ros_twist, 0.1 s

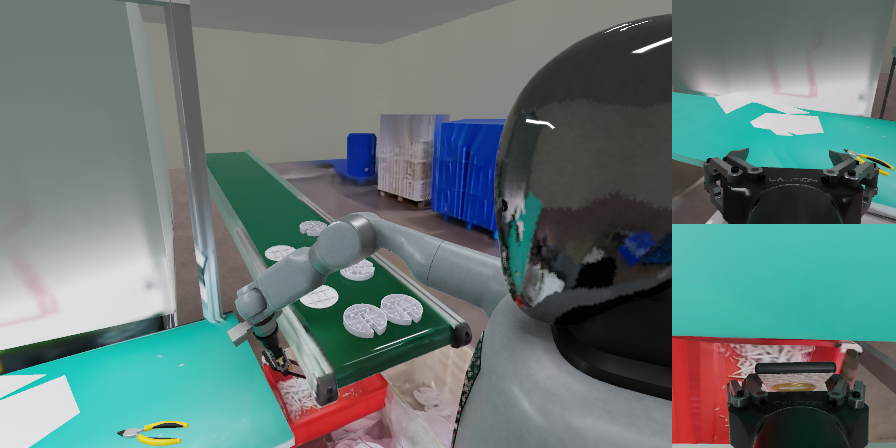R 632 -352 128, 4 -34 -94, 86 -47 21, 76. L 536 315 379, 93 -27 -26, -27 -96 1, 101. Camera 107 344 860, 41 -86 -31, -90 -43 0

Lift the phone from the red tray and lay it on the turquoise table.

right_twist: {linear: {x: 0.014, y: 0.055, z: 0.130}, angular: {x: 0.09, y: -0.17, z: 0.03}}
right_gripper: {position: 0.054}
left_twist: {linear: {x: 0.000, y: 0.000, z: 0.000}, angular: {x: 0.00, y: 0.00, z: 0.00}}
left_gripper: {position: 0.101}
